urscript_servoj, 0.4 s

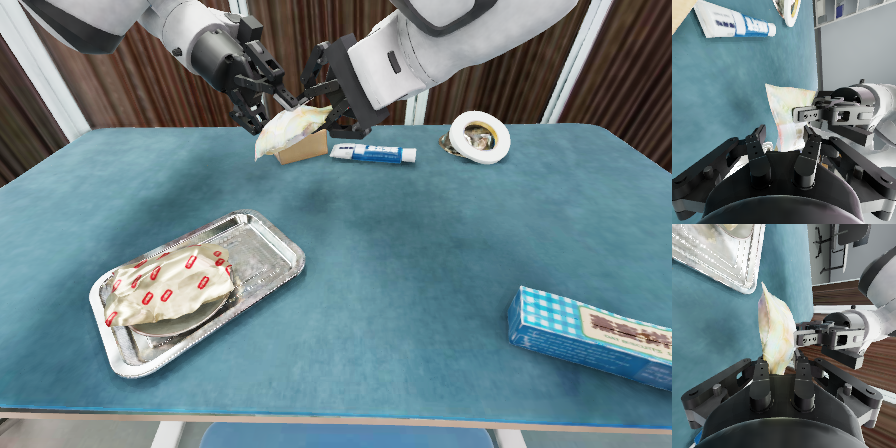R joints 6 15 17 -131 115 149 80, 541 44 157, 42 73 -54, 26 47 84, 30. L joints 11 33 -11 -102 -41 97 5, 530 83 150, -42 -73 -54, -27 -46 84, 57. Camera 82 -22 335, 75 5 -66, 4 -100 -3
servoj([0.1077, 0.2541, 0.2894, -2.2941, 2.0048, 2.5929, 1.3924]) # right
rq_move(165) # right
servoj([0.1851, 0.5835, -0.1928, -1.7839, -0.7213, 1.6938, 0.0844]) # left
rq_move(84) # left

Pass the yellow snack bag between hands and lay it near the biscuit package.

servoj([0.1071, 0.2484, 0.2902, -2.2960, 2.0014, 2.5959, 1.3954]) # right
servoj([0.1855, 0.5831, -0.1900, -1.7847, -0.7182, 1.6954, 0.0863]) # left
rq_move(33) # left
